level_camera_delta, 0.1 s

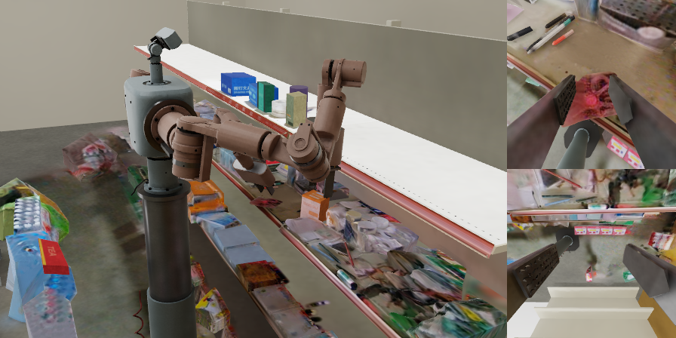R 185 540 1334, -2 100 0, 37 0 -93, 82. L 53 793 1930, 37 76 54, 82 0 -57, 42. Camera 852, 0 34 94, 100 0 0

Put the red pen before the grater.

R500500500500500500500 L504500506500501499499
